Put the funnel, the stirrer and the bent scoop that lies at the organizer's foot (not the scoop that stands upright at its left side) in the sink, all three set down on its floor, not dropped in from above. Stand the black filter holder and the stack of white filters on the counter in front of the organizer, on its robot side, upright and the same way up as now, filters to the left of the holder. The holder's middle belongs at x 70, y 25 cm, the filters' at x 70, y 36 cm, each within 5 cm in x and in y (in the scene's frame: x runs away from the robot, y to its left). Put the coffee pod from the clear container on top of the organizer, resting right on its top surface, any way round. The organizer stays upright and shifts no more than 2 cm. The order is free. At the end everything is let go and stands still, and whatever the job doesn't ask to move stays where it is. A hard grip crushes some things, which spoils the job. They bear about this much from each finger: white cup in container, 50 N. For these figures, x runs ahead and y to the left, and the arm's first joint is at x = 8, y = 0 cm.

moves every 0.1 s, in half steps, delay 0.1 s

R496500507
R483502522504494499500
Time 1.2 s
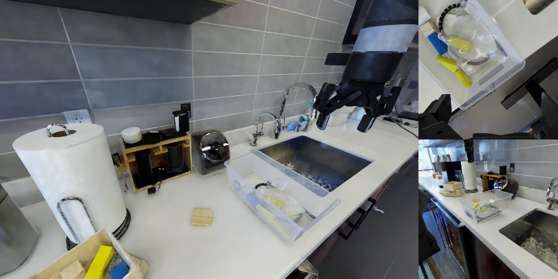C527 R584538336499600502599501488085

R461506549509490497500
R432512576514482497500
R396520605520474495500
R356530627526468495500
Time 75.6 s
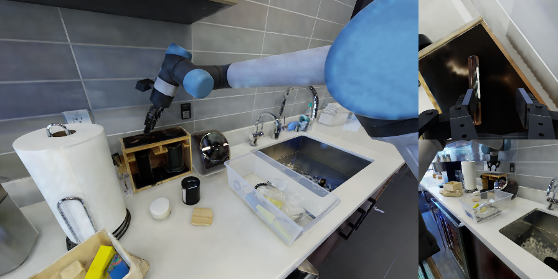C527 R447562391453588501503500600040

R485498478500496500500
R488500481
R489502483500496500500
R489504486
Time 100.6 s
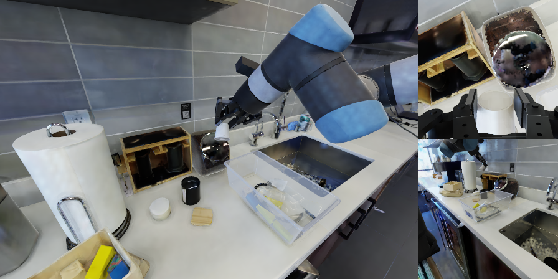C527 R517544362460571558592531525035

R497504500
R499506499
R499506499
R500504500
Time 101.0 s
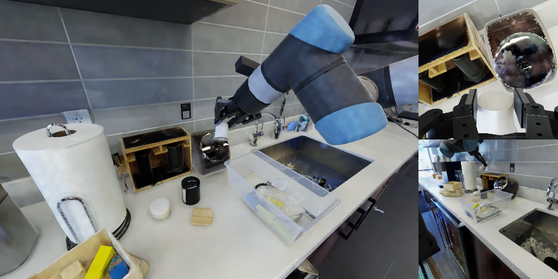C527 R516543362460570559591530527035

hold
hold
R493498507501498499490
R468494528510494499490
R434486558521490499490
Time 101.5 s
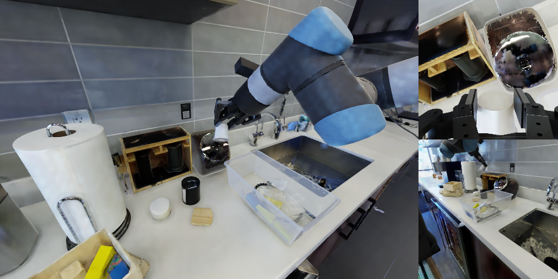C527 R516544362460570558592530527035

R392480590534484501490
R351480616547480500490
R319490632558476500490
R296506634565476501490
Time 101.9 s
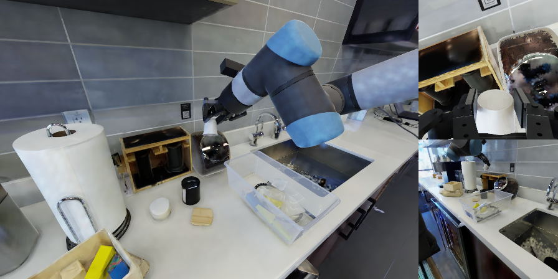C527 R505543371457564564590526535035

R289526627571476501490
R294546609571478501490
R312564587568482501490
R337574562561486503490
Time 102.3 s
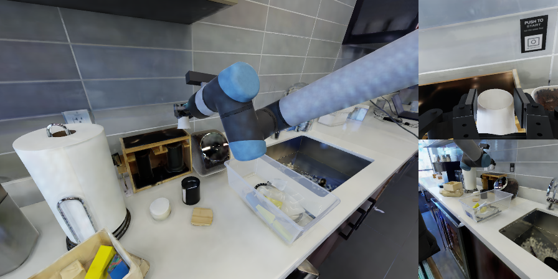C527 R481546386450544574586514550035

R369572540552490502490
R406560524538492502490
R440540513527496502490
R465522506516498502490
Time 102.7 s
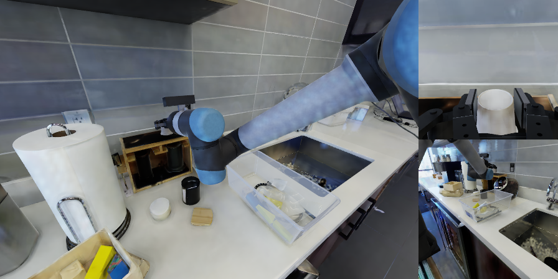C527 R464555392446527579583502556035

R482508504508498500490
R491500503
R494496503
R496494501
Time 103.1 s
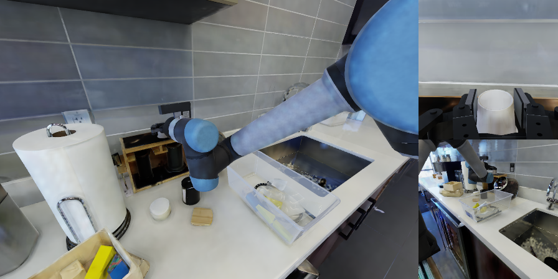C527 R461557393445523580582500557035

R496494501
R499496501
hold
hold
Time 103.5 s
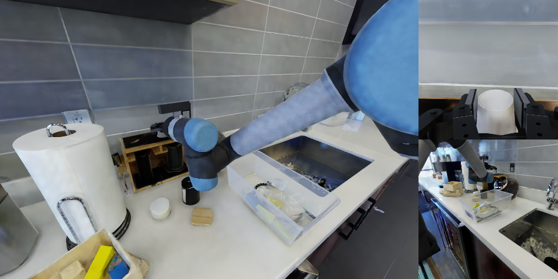C527 R461557393445523580582499557035

hold
R500500500499500501533
R501500501499500501533
R501500501500500500533
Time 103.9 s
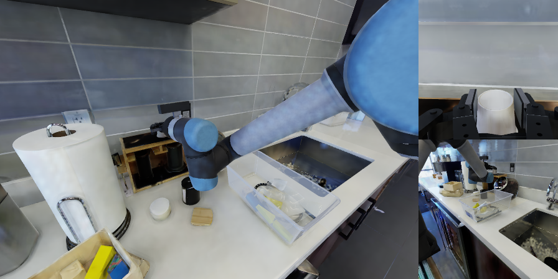C527 R460557393444523580582500557035

R501500501500502500533
R501500501500502500532
R501500501500502500517
hold
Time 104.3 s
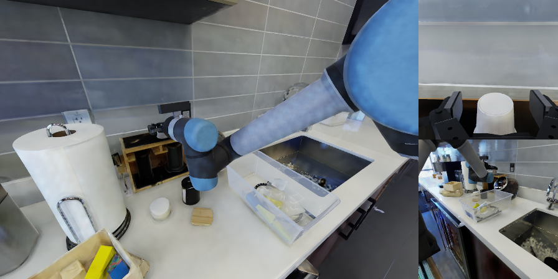C527 R461557393445523580582500557066

hold
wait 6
R510488485
R519476471
R535456450
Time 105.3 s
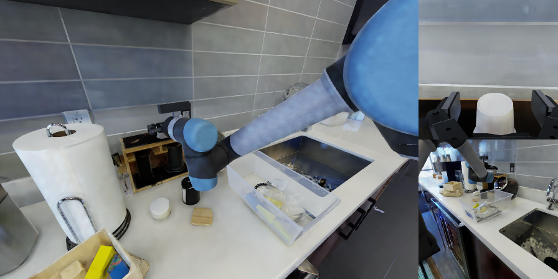C527 R461557393445523580582500557068

R547440433
R564420411501500501510
R576406394501500501510
R586396382501500501517
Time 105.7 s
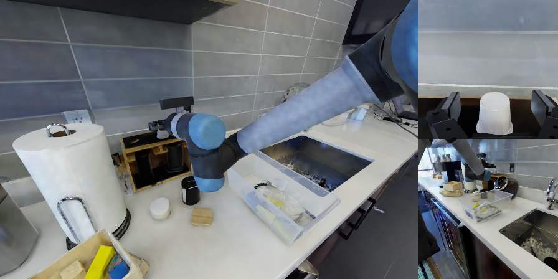C527 R465551386445523580582500557068

R570416405500500500517
R571414401500500500511
R552438428500500500507
R538458450
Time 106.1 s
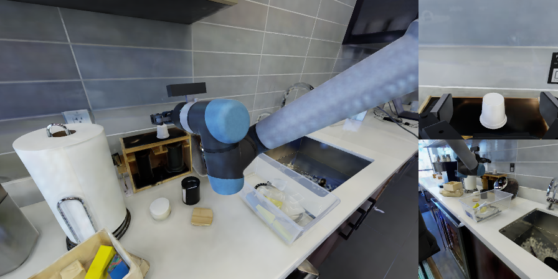C527 R474540373445523580582500557084

R523474469
R514486483
R509492492
R507494496
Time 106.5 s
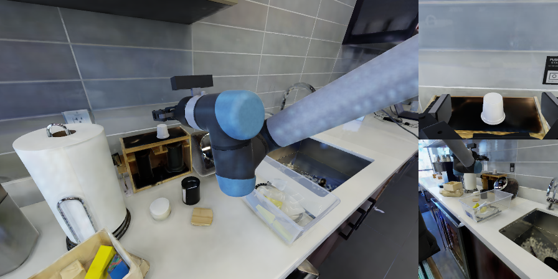C527 R477536369445523580582500557085

R506496497
R504498499
hold
hold
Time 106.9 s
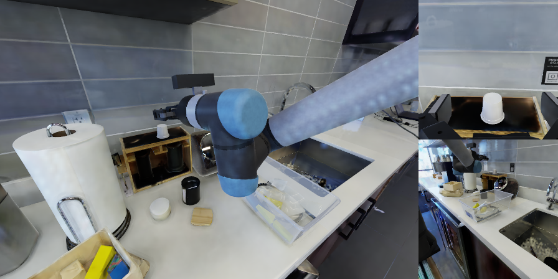C527 R478536368445523580582500557085

hold
hold
hold
hold
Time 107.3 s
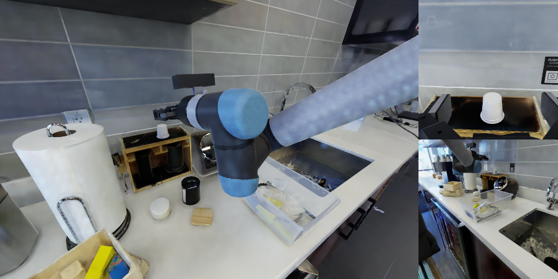C527 R478536368445523580582500557085

hold
hold
hold
hold
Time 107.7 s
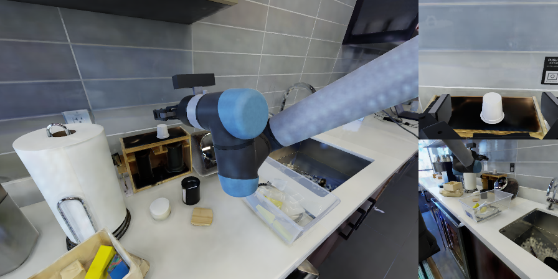C527 R478536368445523580582500557085

hold
hold
hold
hold
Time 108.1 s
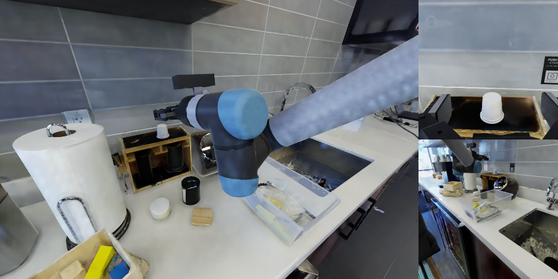C527 R478536368445523580582500557085

done
